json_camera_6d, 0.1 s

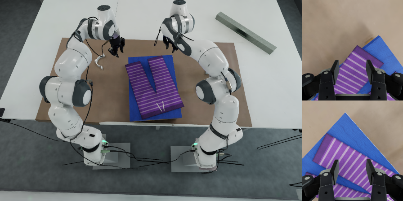R 138 -366 1181, -4 46 89, 78 57 -26, 50. L -224 -333 1171, 7 45 89, 59 -74 33, 50. Camera 1182, 1 -40 -92
{"right": {"position": [0.138, -0.366, 1.181], "rotation": [0.627, -0.681, 0.378, 0.778, 0.570, -0.262], "gripper": 0.050}, "left": {"position": [-0.224, -0.333, 1.171], "rotation": [-0.801, -0.504, 0.322, 0.594, -0.736, 0.326], "gripper": 0.050}}

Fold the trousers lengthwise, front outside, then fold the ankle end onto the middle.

{"right": {"position": [0.103, -0.376, 1.200], "rotation": [0.701, -0.617, 0.357, 0.710, 0.648, -0.276], "gripper": 0.050}, "left": {"position": [-0.199, -0.328, 1.185], "rotation": [-0.886, -0.375, 0.273, 0.455, -0.816, 0.356], "gripper": 0.050}}
